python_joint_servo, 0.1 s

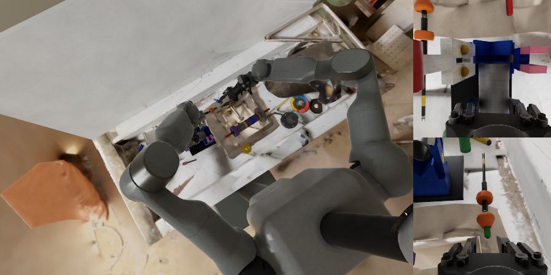R joints 23 53 -100 66 66 6 -40, 554 -92 61, 7 64 -77, 99 -10 0, 34. L joints 133 75 -60 -84 -63 28 44, 440 149 109, -17 2 -99, -98 5 17, 48. Camera 264 182 1069, 16 -9 -98, -52 -85 0
right.servo_j([0.401, 0.933, -1.745, 1.149, 1.149, 0.101, -0.699])
right.gripper.move(0.034)
left.servo_j([2.328, 1.309, -1.054, -1.467, -1.107, 0.484, 0.762])
left.gripper.move(0.048)

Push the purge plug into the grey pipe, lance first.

left.servo_j([2.326, 1.316, -1.046, -1.466, -1.114, 0.478, 0.760])
left.gripper.move(0.045)
